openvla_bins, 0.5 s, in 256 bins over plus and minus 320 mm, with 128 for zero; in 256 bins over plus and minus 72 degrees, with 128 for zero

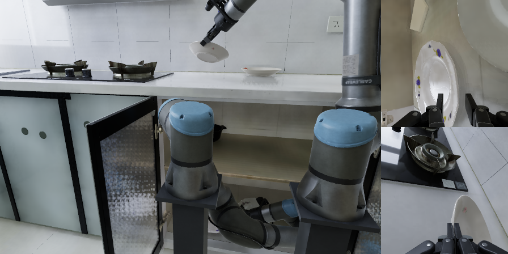R 57 -361 1000, -55 35 76, 39 -69 60, 4. L 219 473 1174, -71 42 57, 56 83 8, 34. Camera 863, 0 -95 -31

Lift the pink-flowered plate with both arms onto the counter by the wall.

134 130 179 151 137 116 0 128 128 128 128 128 128 97
